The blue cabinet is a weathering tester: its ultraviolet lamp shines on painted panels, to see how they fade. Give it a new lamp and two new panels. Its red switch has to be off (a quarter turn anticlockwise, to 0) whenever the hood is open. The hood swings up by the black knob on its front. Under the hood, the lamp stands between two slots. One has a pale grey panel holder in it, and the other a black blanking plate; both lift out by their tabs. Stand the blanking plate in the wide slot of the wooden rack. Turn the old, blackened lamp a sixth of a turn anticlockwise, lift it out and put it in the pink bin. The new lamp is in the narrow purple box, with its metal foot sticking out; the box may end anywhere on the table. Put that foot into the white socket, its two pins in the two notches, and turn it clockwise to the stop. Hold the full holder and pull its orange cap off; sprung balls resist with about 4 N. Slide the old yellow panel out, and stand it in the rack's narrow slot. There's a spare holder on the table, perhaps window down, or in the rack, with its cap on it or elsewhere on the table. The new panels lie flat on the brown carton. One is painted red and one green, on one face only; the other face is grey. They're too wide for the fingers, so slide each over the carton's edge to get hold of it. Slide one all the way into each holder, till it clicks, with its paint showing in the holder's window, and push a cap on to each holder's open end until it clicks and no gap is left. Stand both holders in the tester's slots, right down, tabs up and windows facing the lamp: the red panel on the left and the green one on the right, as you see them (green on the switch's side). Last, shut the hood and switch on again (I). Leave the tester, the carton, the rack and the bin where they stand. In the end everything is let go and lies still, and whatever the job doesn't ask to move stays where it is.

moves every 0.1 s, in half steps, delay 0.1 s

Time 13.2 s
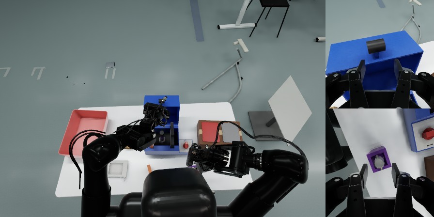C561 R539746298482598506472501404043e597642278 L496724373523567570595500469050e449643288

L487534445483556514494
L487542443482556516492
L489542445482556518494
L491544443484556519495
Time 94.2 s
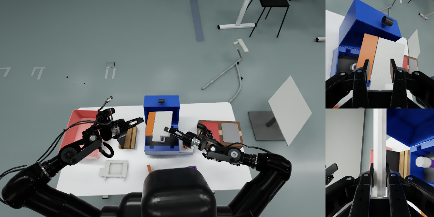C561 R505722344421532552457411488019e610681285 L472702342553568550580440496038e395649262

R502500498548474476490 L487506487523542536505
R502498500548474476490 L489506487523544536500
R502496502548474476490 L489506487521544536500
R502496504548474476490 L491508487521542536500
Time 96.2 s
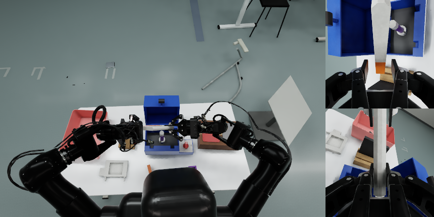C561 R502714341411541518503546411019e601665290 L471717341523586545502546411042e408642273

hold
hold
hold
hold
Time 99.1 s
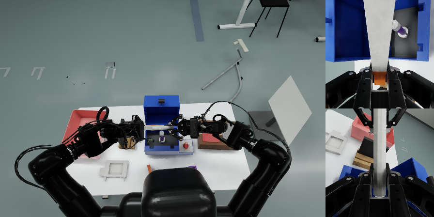C561 R502714341410540519502546411019e601665290 L473725346526586544502545411019e411645278

L485512505
L485512505
L489508505
L494504503
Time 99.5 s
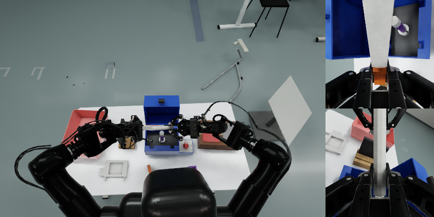C561 R501714341410540519502546411019e601665290 L471728347526586544501545411019e410646278

L496502502
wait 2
L485512507
L475526514
L462538515
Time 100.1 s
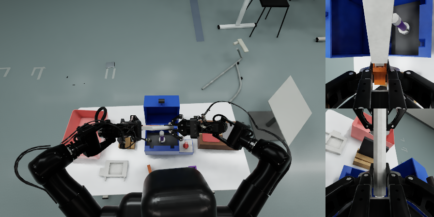C561 R501714341410540519502546411019e601665290 L469730348526586544501545411019e409647278

L459544512498500498490
L473548471492502481490
L488548431485502468490
R500502496492506503490 L520548414481502464490
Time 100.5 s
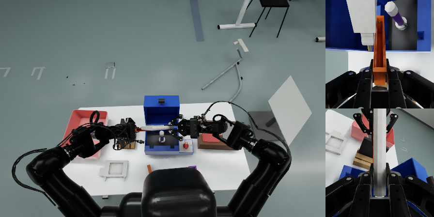C561 R501714341410540519502546411019e601665290 L464738345535585540503542409019e404652277

R503502494485512505490 L546544416483502464490
R507506487471518509490 L570544422483502466490
R508506483459524512490 L579542433485502468490
R512508479455528512490e516492483 L588544438485502472490
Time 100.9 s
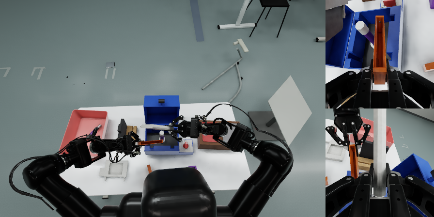C561 R502714340410539522490531405019e603665288 L475747329556577531511530405019e399660276

R512504479453528514490e516492481 L590544438484500474490
R518506480449526511490 L594546441486500475490
R520504482449524513490 L596548443484498474490
R520502484448522515490 L595554451484496476490
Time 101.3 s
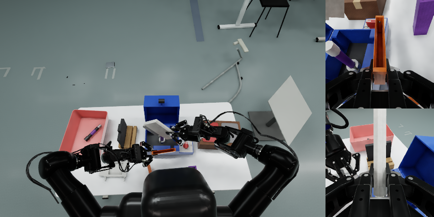C561 R505715338412539526469493405019e606665285 L493756318569568525517518403019e403671284

R522502484448522515490 L594560459486494479490
R523502486448520515490 L592566462486492481490e548608527
R525502486448518515490 L590570464486490481490e551614513
R529502489446518517490 L565572476489492485490
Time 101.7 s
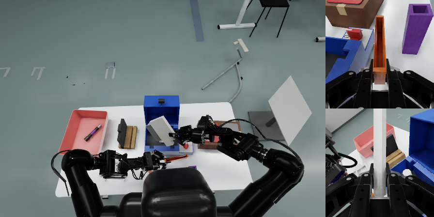C561 R510715336411539525458454422019e610665281 L512768311577559524525507403019e412689291

R531500491446518517490 L542572480491494489490
R535502493448518519490 L521562492495496493490
R537504493448516519490 L509552493
R539508494446514519490 L502528498
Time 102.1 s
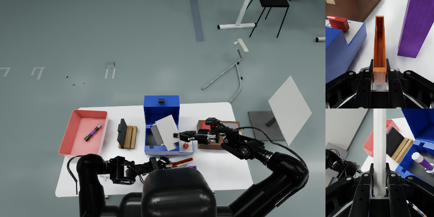C561 R516716334409536522458423452019e613666278 L519781309580555524528501404019e419704290

R539504494446514521490 L500508496
R541506496450514521490
R541508496452512522490
R532508497462510517490e513524487
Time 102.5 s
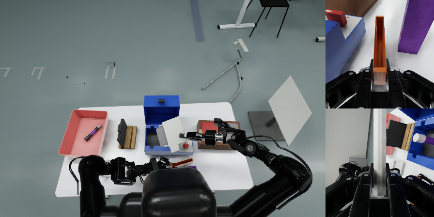C561 R523717333406529518469406488019e615668276 L519784308580555524528500404019e420706290

R524508498475506512490e513522487
R512500499487504507490
R506500501
R500498498
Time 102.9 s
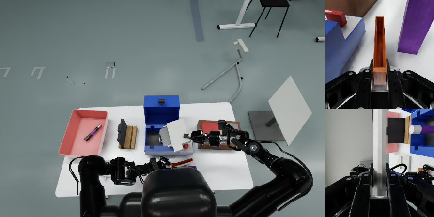C561 R528719333405526518475403504019e617671274 L519784308580555524528500404019e420706290

hold
hold
L500508500
L500514500500500502490
L500518500
